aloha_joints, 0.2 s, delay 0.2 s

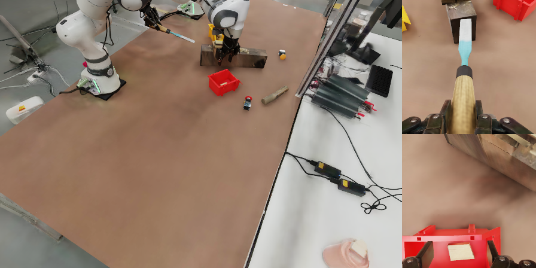R joints -1 38 42 -98 -24 123 -100, 525 -135 131, -9 3 -100, 51 86 -2, 68. L joints -79 35 -21 -89 45 100 -130, 86 -117 197, 57 15 -80, 26 -97 1, 32. Camera 848 -1162 870, -23 56 -80, 89 45 6
[-1.378, 0.611, -0.368, -1.557, 0.793, 1.750, -2.267, 0.37, -0.019, 0.670, 0.737, -1.708, -0.420, 2.141, -1.740, 0.78]

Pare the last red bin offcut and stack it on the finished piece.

[-1.378, 0.611, -0.368, -1.557, 0.793, 1.750, -2.267, 0.00, -0.061, 0.701, 0.733, -1.704, -0.446, 2.158, -1.854, 0.78]
